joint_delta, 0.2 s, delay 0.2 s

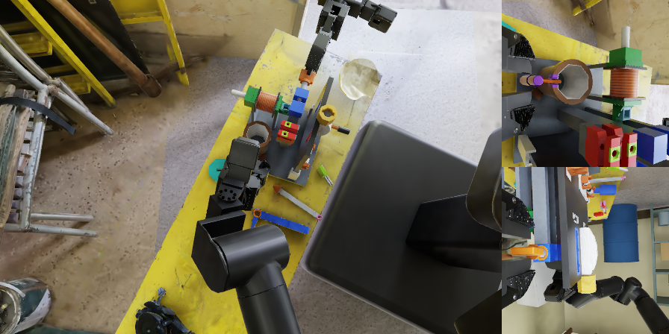R joints -50 -52 78 -72 73 -55 -59, 354 -105 198, -4 100 -1, 3 1 100, 24. L joints -31 55 -50 -114 20 40 -46, 392 114 115, 9 -60 -79, -99 -16 1, 23. Camera 314 268 913, 9 -18 -98, -90 -44 0

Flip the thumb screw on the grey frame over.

R500504498498494499500476 L653577635392673567713517
